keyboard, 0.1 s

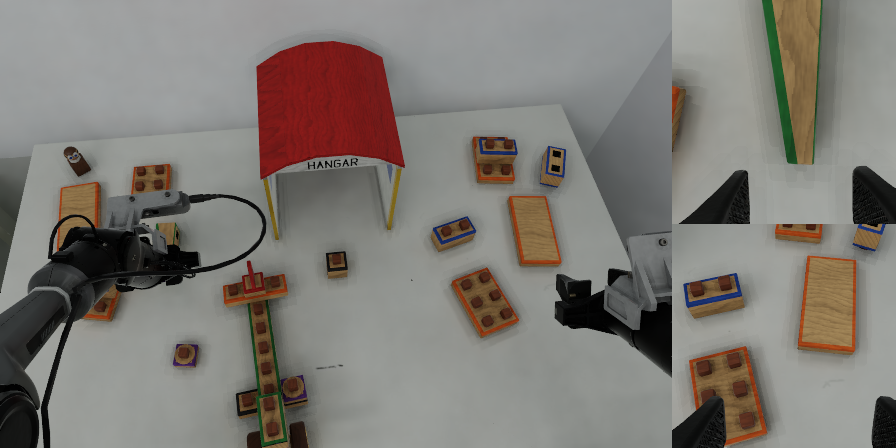R 301 574 255, -8 70 71, 99 0 11, 62. L -260 704 332, -7 94 35, 99 1 16, 43. Camera 772, 0 86 51, 100 0 0

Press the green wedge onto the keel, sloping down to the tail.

-
